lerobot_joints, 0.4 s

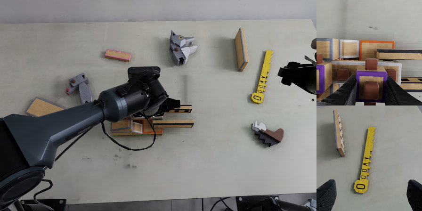R joints -14 70 -48 -2 30 2, 326 -390 233, 67 -18 -72, -26 -96 -1, 80. L joints -52 111 -81 13 57 -60, 284 9 118, 27 1 -96, 2 -100 -1, 31. Camera 4 0 717, 44 -3 -90, -2 -100 2
{"right_j1.pos": -14.1, "right_j2.pos": 70.2, "right_j3.pos": -48.4, "right_j4.pos": -1.6, "right_j5.pos": 29.8, "right_j6.pos": 2.1, "right_grip.pos": 80, "left_j1.pos": -51.9, "left_j2.pos": 111.5, "left_j3.pos": -81.0, "left_j4.pos": 13.0, "left_j5.pos": 57.4, "left_j6.pos": -59.7, "left_grip.pos": 31}

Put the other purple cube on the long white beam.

{"right_j1.pos": -14.1, "right_j2.pos": 70.2, "right_j3.pos": -48.4, "right_j4.pos": -1.6, "right_j5.pos": 29.8, "right_j6.pos": 2.1, "right_grip.pos": 82, "left_j1.pos": -51.3, "left_j2.pos": 111.5, "left_j3.pos": -81.4, "left_j4.pos": 12.6, "left_j5.pos": 58.3, "left_j6.pos": -59.1, "left_grip.pos": 0}
